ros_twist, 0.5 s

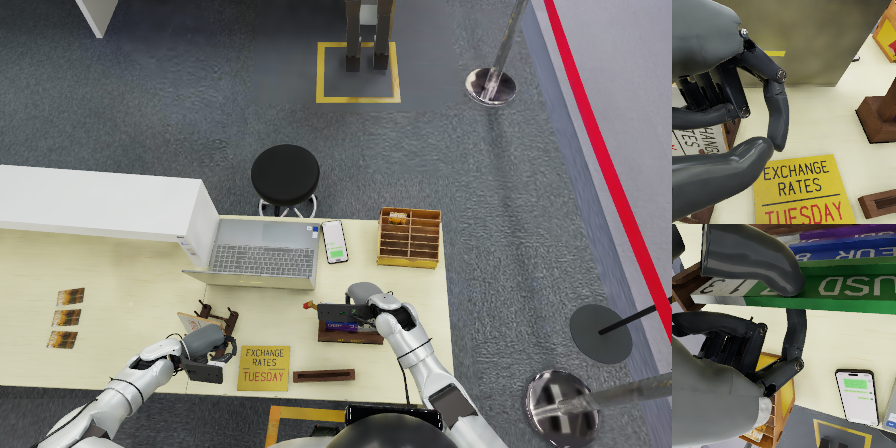R 447 31 178, -15 31 -94, 99 0 -16, 7, tips 64 101 103, 63 113 139, 46 91 76, 21 106 83, 1 113 79. L 293 325 206, -21 -58 -79, -91 42 -6, 0, tips 58 -117 75, 55 -127 120, 32 -104 59, 13 -114 66, -8 -116 61. Camera 71 36 1385, 47 3 -88, 6 -100 0

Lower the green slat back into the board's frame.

right_twist: {linear: {x: -0.002, y: 0.000, z: -0.014}, angular: {x: 0.01, y: 0.00, z: 0.00}}
right_gripper: {position: 0.019}
right_thumb: {thumb_x: 0.001, thumb_y: -0.001, thumb_z: 0.005}
right_index: {index_x: 0.000, index_y: 0.000, index_z: 0.000}
right_middle: {middle_x: 0.000, middle_y: 0.000, middle_z: 0.000}
right_ring: {ring_x: 0.000, ring_y: 0.000, ring_z: 0.000}
right_little: {little_x: 0.000, little_y: 0.000, little_z: 0.000}
left_twist: {linear: {x: 0.000, y: 0.000, z: 0.000}, angular: {x: 0.00, y: 0.00, z: 0.00}}
left_gripper: {position: 0.000}
left_thumb: {thumb_x: 0.000, thumb_y: 0.000, thumb_z: 0.000}
left_index: {index_x: 0.000, index_y: 0.000, index_z: 0.000}
left_middle: {middle_x: 0.000, middle_y: 0.000, middle_z: 0.000}
left_ring: {ring_x: 0.000, ring_y: 0.000, ring_z: 0.000}
left_little: {little_x: 0.000, little_y: 0.000, little_z: 0.000}
